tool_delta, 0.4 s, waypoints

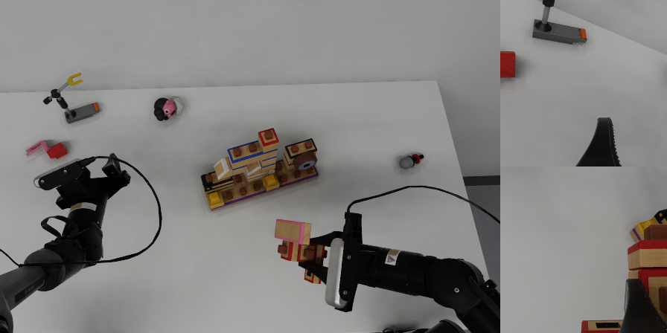R 98 653 155, -75 59 31, 13 -33 94, 31. L -297 734 348, -12 43 89, 92 -28 26, 60. Camera 853, 0 90 43, 100 -1 0

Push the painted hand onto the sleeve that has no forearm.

R500500500500500500488 L502391576545494513501
